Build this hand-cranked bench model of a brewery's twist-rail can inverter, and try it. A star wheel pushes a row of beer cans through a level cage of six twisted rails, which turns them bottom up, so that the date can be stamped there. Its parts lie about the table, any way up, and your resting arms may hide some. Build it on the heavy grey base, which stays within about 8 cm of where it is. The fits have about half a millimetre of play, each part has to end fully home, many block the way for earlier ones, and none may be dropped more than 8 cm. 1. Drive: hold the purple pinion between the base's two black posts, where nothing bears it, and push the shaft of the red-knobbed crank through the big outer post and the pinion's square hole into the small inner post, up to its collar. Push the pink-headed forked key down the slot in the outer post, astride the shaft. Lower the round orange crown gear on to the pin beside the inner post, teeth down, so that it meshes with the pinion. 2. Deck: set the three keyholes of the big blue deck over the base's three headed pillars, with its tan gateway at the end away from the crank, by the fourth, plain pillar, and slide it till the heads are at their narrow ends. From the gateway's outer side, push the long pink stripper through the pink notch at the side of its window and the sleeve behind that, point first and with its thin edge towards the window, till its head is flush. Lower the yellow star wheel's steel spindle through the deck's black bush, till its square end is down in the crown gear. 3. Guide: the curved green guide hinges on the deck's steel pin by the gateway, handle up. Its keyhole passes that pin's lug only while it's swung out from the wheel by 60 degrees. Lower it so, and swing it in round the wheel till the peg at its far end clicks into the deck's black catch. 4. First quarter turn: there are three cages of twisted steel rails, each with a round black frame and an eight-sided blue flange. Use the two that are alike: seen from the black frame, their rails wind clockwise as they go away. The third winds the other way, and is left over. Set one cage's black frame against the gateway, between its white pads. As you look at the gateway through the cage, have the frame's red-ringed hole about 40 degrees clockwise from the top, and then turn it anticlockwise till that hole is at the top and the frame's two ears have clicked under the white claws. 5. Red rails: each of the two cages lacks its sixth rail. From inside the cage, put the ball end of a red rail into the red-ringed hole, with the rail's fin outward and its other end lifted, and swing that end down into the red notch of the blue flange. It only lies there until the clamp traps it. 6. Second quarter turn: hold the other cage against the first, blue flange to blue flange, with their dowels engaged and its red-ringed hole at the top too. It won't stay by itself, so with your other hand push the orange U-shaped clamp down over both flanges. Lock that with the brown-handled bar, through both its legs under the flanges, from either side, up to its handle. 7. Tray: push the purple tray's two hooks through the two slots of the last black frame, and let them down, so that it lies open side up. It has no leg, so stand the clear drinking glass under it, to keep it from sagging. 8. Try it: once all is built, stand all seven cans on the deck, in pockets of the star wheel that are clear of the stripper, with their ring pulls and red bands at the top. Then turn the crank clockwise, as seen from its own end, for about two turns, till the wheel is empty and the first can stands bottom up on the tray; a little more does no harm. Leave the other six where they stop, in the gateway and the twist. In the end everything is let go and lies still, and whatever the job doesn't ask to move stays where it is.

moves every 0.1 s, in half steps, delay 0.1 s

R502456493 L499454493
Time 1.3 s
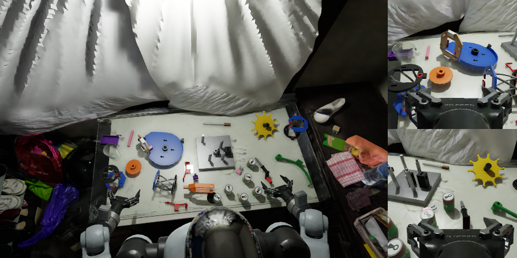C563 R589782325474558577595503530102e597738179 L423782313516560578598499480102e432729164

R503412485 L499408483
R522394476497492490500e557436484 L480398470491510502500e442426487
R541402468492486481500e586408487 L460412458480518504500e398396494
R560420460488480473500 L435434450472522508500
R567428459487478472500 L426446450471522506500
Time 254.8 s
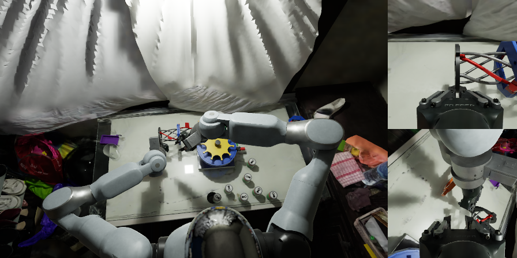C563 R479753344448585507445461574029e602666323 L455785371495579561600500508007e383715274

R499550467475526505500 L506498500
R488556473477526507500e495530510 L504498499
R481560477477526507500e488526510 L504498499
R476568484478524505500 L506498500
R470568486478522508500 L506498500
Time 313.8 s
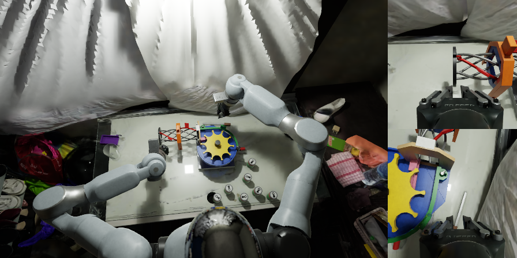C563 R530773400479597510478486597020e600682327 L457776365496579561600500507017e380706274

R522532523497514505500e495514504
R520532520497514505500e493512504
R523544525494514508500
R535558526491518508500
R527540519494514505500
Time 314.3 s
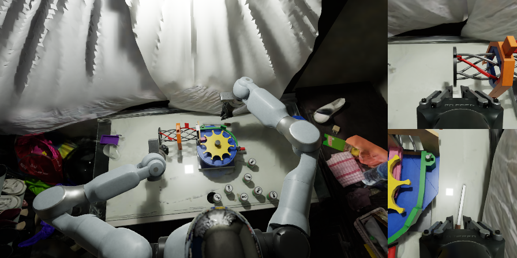C563 R536788405472596505494493600020e599690328 L457776365495579561600500507017e380705274

R517526517497510505500 Le501488507
R511522517497510505500 Le501486507
R516526516495510504500e485508504
R512520514498508504500e484500506
R519514516500506500500
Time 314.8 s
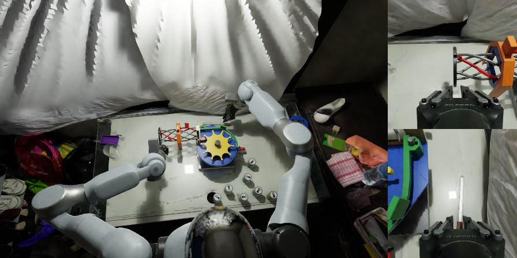C563 R538795407468595503502498600020e596696329 L457776365495579561600500507017e380704275

R516508513
R509506511500504503500
R506508508
R508506509498504501500
R503504510498504501500
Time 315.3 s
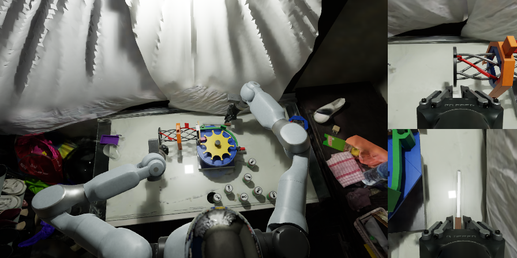C563 R541798408467594503505499600020e594697329 L457776365495579561600500507017e380704275

R505502512e488494505
R505500509e494490502
R509496511
R503490510
R502490509
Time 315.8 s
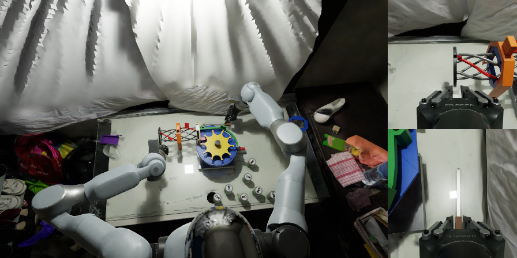C563 R541800408467594502506500600020e592698330 L457776365495579561600500507017e380704275

R502492509
R502492509
R502492509
R504492507
R504492507
R502492509
R502492509
R504492507
R502492509
R502492509
R504492507
R502494506
R502492509
R505492509
R504492507
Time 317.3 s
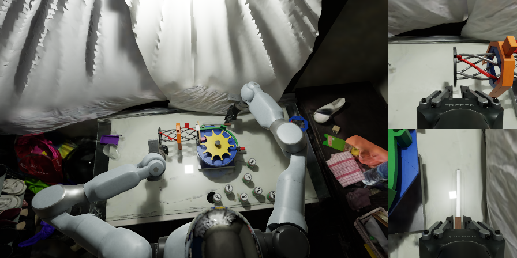C563 R541799409467594502506500600020e592698330 L457776365495579561600500507017e380704275

R502494506
R504494507
R504492507
R504492507
R504492507
R504492507
R504492507
R499510511504504502500
R495524512504504505500
R495526507
R495518510
R492510512
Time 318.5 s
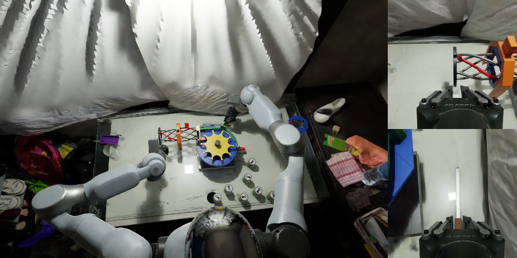C563 R540804409465594503507499600020e591701330 L457776365495579561600500507017e380704275

R494510508504502502500e490498503
R496508508e493494504
R505508506
R501504510
R498502507
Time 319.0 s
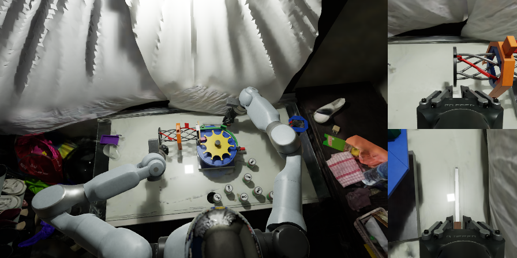C563 R538808410464593504508498600020e589702330 L457776365495579561600500507017e380704275

R498502507
R499504508
R499502508
R501498507
R501494507502500499481
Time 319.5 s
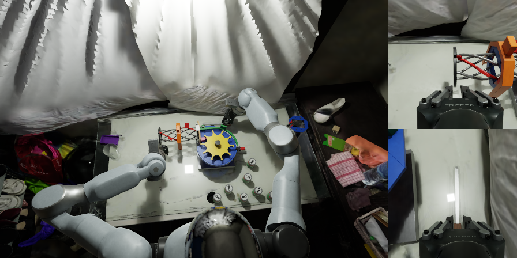C563 R538810410464593504508498600020e587703331 L457776365495579561600500507017e380704275

R502494506502500499481
R502494506502500499489
R504494507500502500493
R504494507500502500493
R504494507503500500493
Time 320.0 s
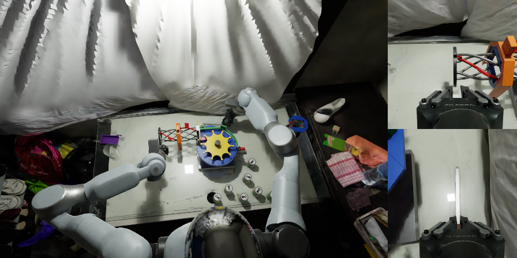C563 R538810410464593504508499600008e587703331 L457776365495579561600500507017e380704275

R500494506
R500494506
R501494504
R502494506
R502494506
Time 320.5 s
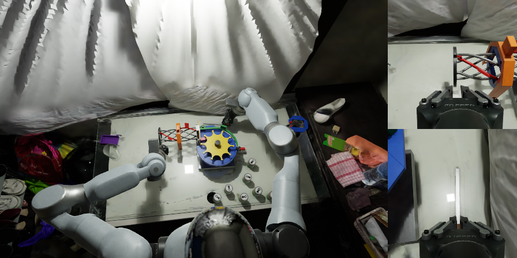C563 R538810410464593505508498600008e587703331 L457776365495579561600500507017e380704275

R502494506
R502494506
R501494507
R502494506
R502494506
R502494506
R502494506
R502494506
R502494506
R500494506
R501496504
R501498504
R500498503
hold
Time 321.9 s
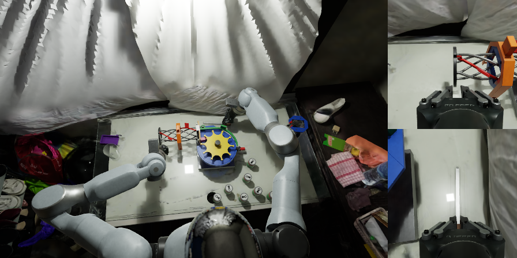C563 R538809410464593505508498600008e587703331 L457776365495579561600500507017e380704275

hold
R500498503
R500498503
R500498503
R500498503
hold
R500468503 L519474489505502490512
R498440501 L540450476510504481512
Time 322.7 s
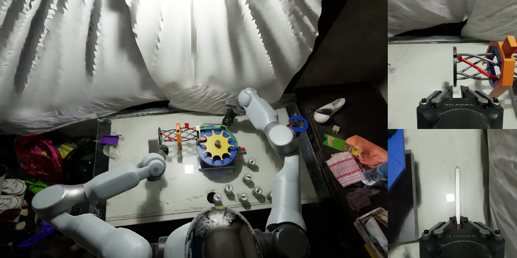C563 R538809410464593505508498600008e589702330 L457776364496579562600499507018e380704274

R488408489502506509493 L554436468513506478509
R480396473506512516493 L555436466515506477500
R477408467506510516493 L548448473512506480500
R473422465504508515493 L539460478508506485500
R473430468504508515493e554456470 L534464479510506487500
